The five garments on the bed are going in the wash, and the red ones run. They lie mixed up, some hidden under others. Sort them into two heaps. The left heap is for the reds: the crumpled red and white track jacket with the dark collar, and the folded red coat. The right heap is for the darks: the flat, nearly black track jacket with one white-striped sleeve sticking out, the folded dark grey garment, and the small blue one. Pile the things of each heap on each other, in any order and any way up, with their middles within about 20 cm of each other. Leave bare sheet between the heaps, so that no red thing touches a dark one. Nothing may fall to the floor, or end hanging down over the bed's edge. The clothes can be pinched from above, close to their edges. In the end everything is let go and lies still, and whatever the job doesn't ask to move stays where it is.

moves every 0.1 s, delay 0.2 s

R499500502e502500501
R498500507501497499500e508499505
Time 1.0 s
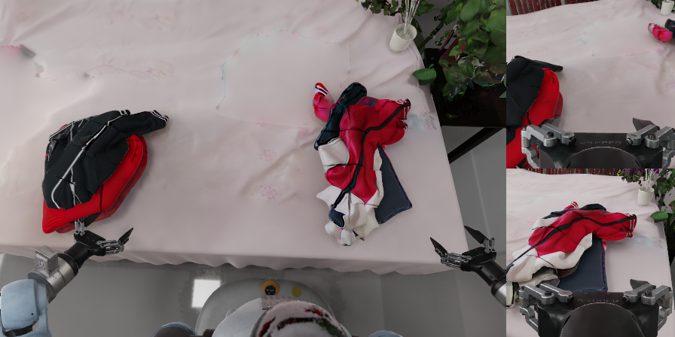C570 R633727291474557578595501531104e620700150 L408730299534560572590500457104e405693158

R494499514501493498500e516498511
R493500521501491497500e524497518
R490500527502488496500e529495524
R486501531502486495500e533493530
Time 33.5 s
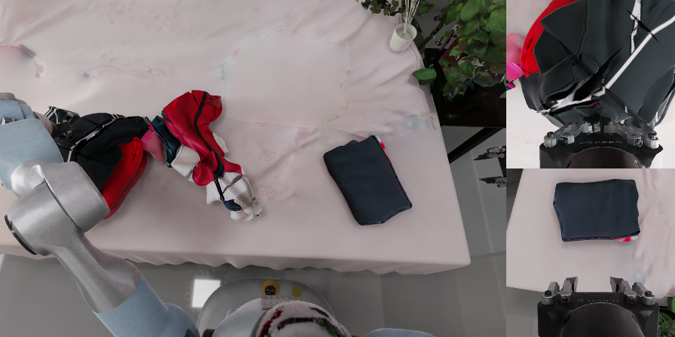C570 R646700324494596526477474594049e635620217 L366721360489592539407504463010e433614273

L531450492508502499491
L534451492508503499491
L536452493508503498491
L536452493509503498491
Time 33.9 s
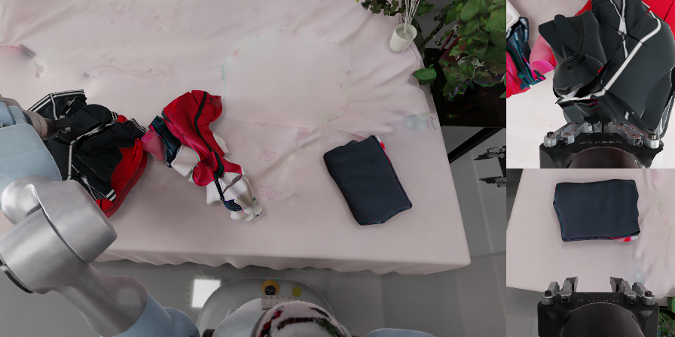C570 R646700324494596526477474594049e635620217 L378702355492588547406510467010e443602260

L536452493509503499491e513479452
L536451493508503499491e509482450
L540450494508503498491
L539450494509503499491
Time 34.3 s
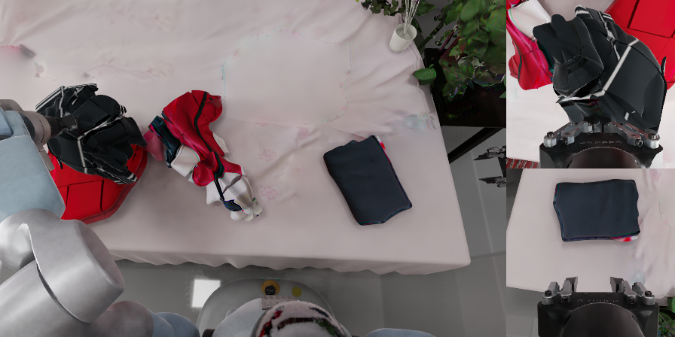C570 R646700324494596526477474594049e635620217 L392686351496583555405515471010e450594244

L537451493508503499491e507492451
L522469496505502499491e496496466
L510483503504502499491
L502494504
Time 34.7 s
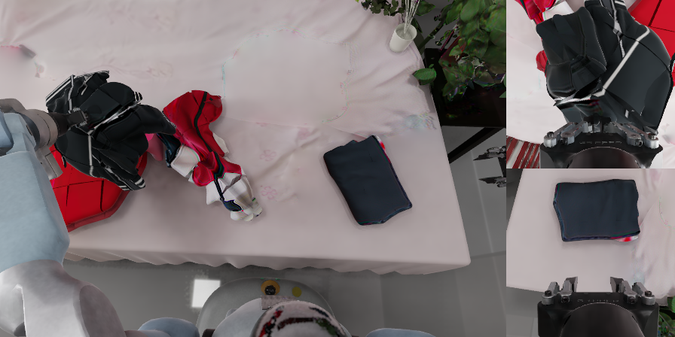C570 R646700324494596526477474594049e635620217 L405671348499579562405518475010e454591230

L502493504
L502492504
L502492504
L501493504
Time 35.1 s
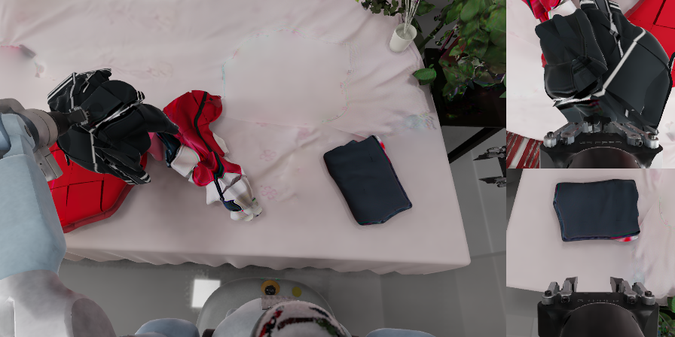C570 R646700324494596526477474594049e635620217 L406671348500579561405519475010e453590228

L501495503
L501497501
L500498501
hold
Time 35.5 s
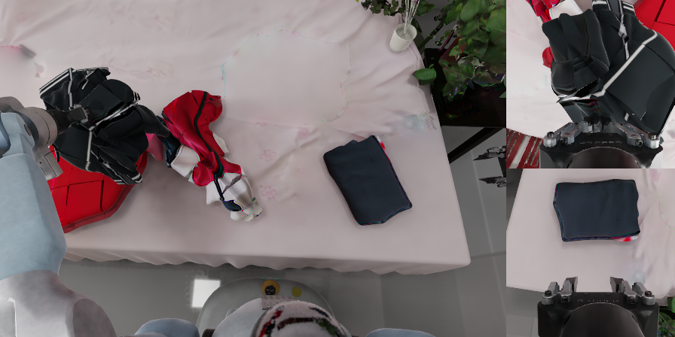C570 R646700324494596526477474594049e635620217 L406669349500578563405519476010e454590228

hold
hold
hold
hold
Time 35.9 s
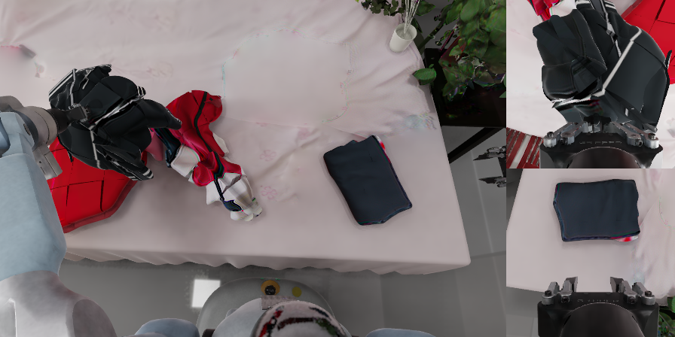C570 R646700324494596526477474594049e635620217 L406669349500578563405519476010e454590228

hold
hold
hold
hold
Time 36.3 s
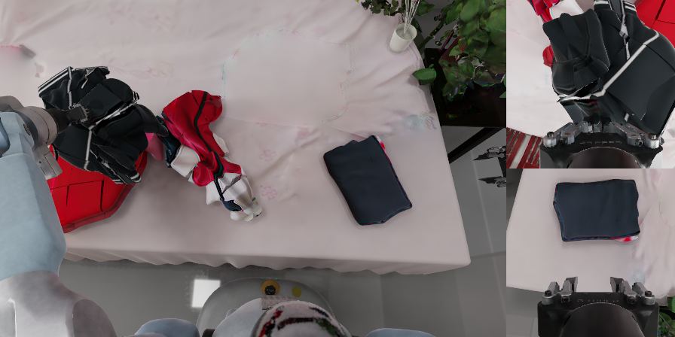C570 R646700324494596526477474594049e635620217 L406669349500578563405519476010e454590228

hold
hold
hold
hold
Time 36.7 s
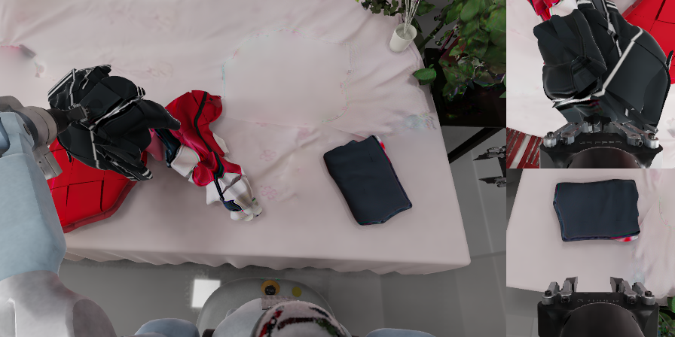C570 R646700324494596526477474594049e635620217 L406669349500578563405519476010e454590228

hold
hold
hold
hold
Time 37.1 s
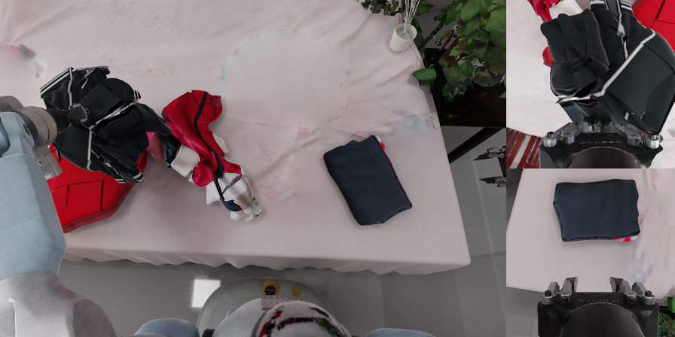C570 R646700324494596526477474594049e635620217 L406669349500578563405519476010e454590228

hold
hold
hold
hold
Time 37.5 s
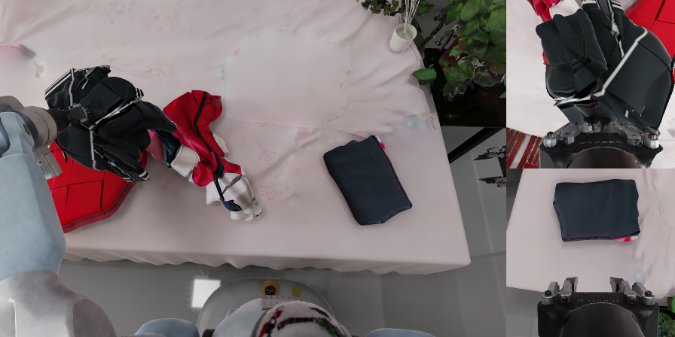C570 R646700324494596526477474594049e635620217 L406669349500578563405519476010e454590228

hold
hold
hold
hold
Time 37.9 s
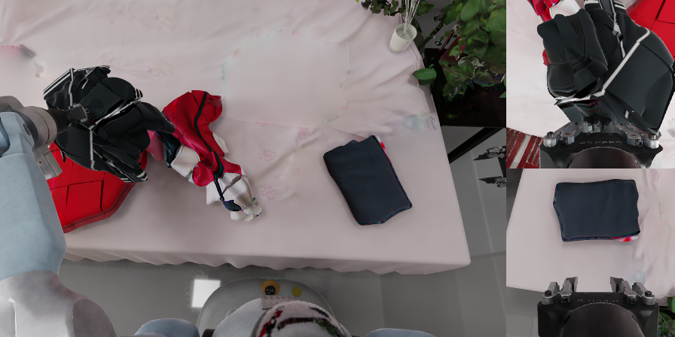C570 R646700324494596526477474594049e635620217 L406669349500578563405519476010e454590228

hold
hold
hold
hold
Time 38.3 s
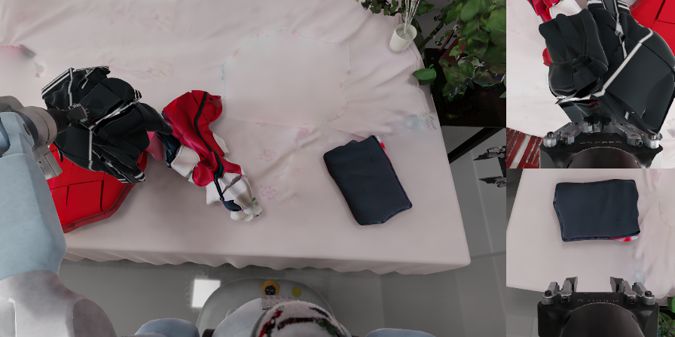C570 R646700324494596526477474594049e635620217 L406669349500578563405519476010e454590228

hold
hold
hold
hold
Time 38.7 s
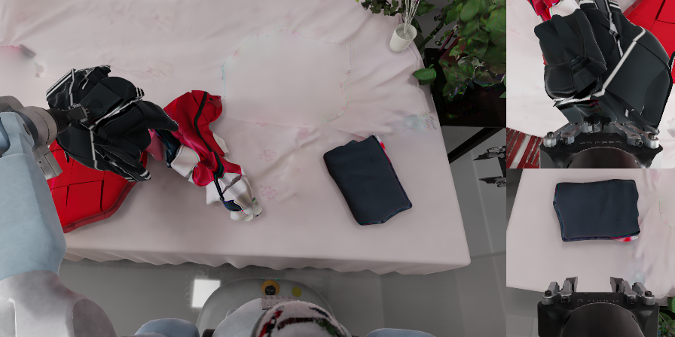C570 R646700324494596526477474594049e635620217 L406669349500578563405519476010e454590228

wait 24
L503500502e502500500
L510500509501501501492e502500502
L522499518501503502492e502500505
L536499526502506503491e503501508
L547499533503507504492e504501511
L559500538503508503492e504501514
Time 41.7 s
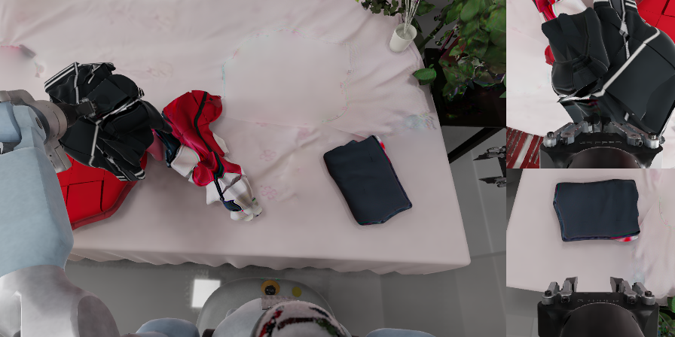C570 R646700324494596526477474594049e635620217 L413669356500577564403517480010e454591230

L572501539502509503492e503502517
L582502538503509502492e504503519
L593502535504510501492e504503520
L600504528503510500491e504504521
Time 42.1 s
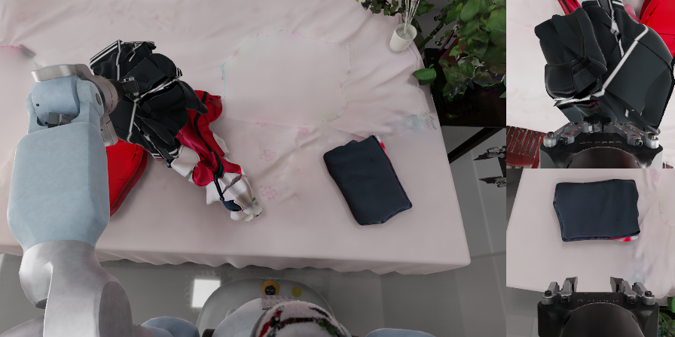C570 R646700324494596526477474594049e635620217 L439669373503574567401513491010e455591236

L607505519502510498491e504505522
L611506510501509496491e505506523
L612506499499508495492e505506523
L612505488498508494492e504507523
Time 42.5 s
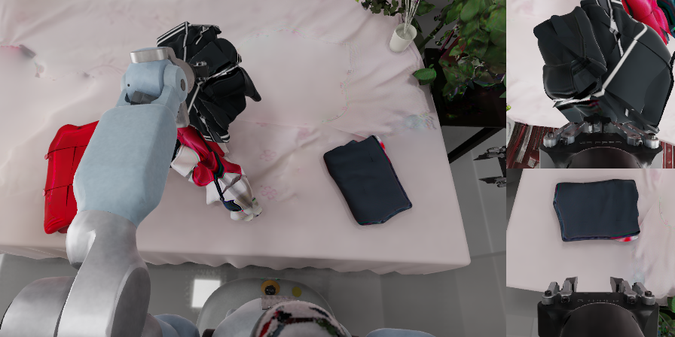C570 R646700324494596526477474594049e635620217 L480671383513572569401516502010e456593245

L609503478497508493492e504508522
L602503468495507493492e504508521
L594502460494506493492e504508520
L585499455493506493492e503508519
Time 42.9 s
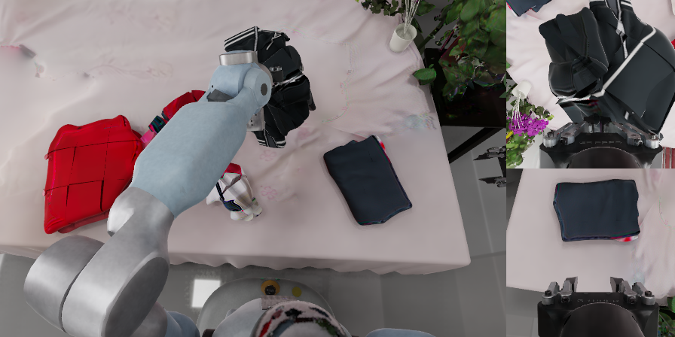C570 R646700324494596526477474594049e635620217 L528674374527573562404526510010e458597255

L575497451492506493492e503508518
L564495451492505494492e502508516
L553494453492504495492e503507514
L544494457493504496492e502507512
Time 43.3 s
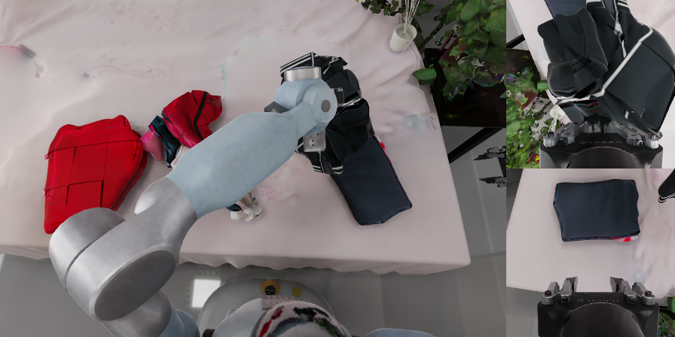C570 R646700324494596526477474594049e635620217 L554674358536577553407535512010e459599261

L533494464494504497492e501505510
L523495472495503497492e501504507
L513496484498502498492e500502504
L506497494e500501502
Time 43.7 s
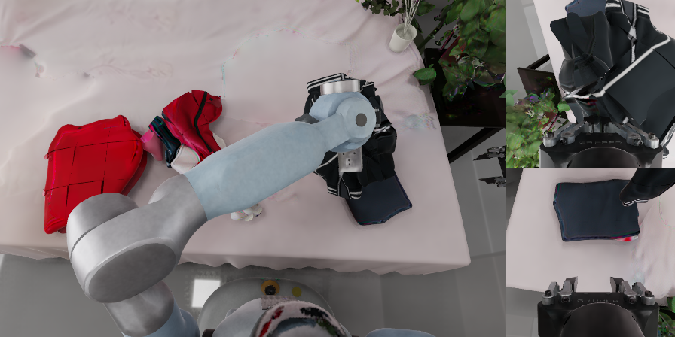C570 R646700324494596526477474594049e635620217 L568672344542579544409541513010e459602265

L501499498
hold
hold
hold
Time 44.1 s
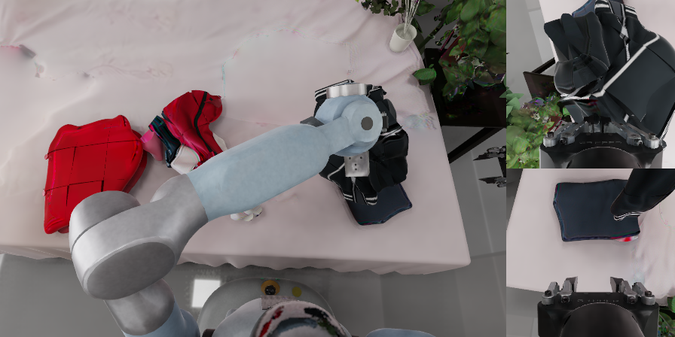C570 R646700324494596526477474594049e635620217 L570672342542579544410541513010e459602265

hold
hold
hold
L500505501499500501491e501502504
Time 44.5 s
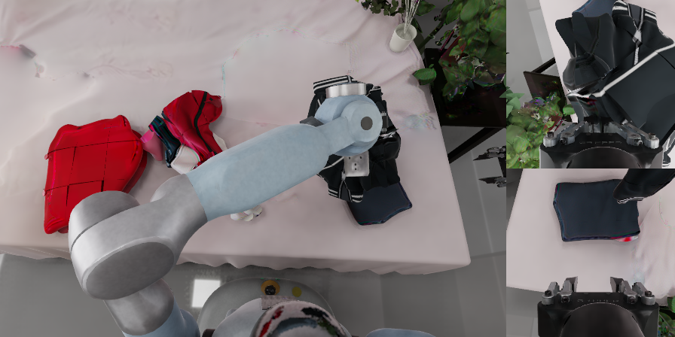C570 R646700324494596526477474594049e635620217 L570671342543579544410541513010e459603266

L500517504499500502492e501509514
L501534508498501503492e501518526
L501551508497502504492e501528538
L501565508496502504492e500538546
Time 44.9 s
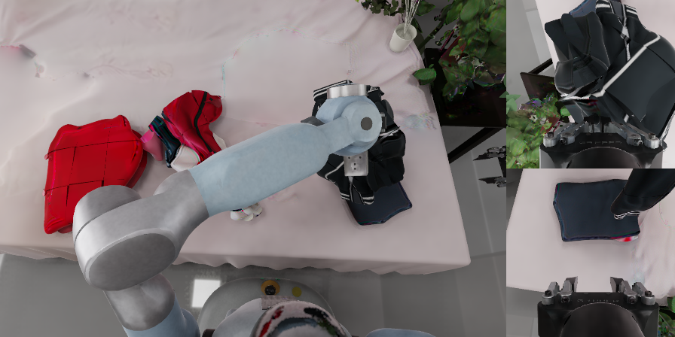C570 R646700324494596526477474594049e635620217 L570678344541580543409539514010e459607272

L504573505495503504492e500548550
L506578501495503503492e501558551
L509579496495502501492e500566548
L510580491495502500492e500572543
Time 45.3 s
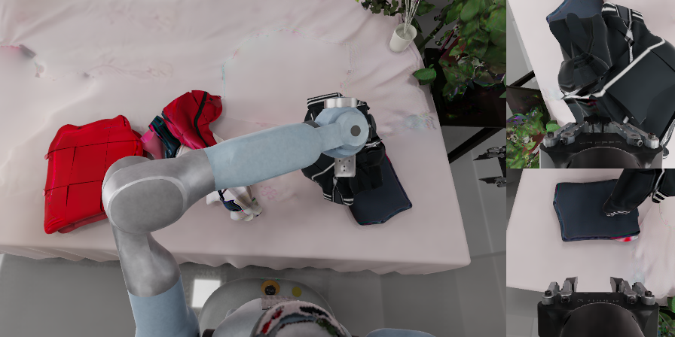C570 R646700324494596526477474594049e635620217 L570705349537584540407534515010e458625289

L511575487495502499492e500574535
L511569485495501498492e499574527
L510562482495500497492e499571519
L508555481495499497492e499565512
